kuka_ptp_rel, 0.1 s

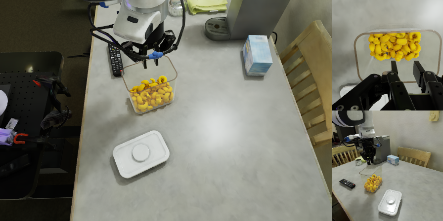R joints -5 9 5 -121 2 130 70, 562 12 202, -1 5 -100, 96 28 0, 29. Camera 578 -391 691, 3 45 -89, 100 -7 0

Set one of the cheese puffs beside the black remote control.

PTP_REL {A1 -0.55, A2 0.92, A3 0.37, A4 -1.79, A5 1.99, A6 3.95, A7 -1.78}
GRIP(38.4)
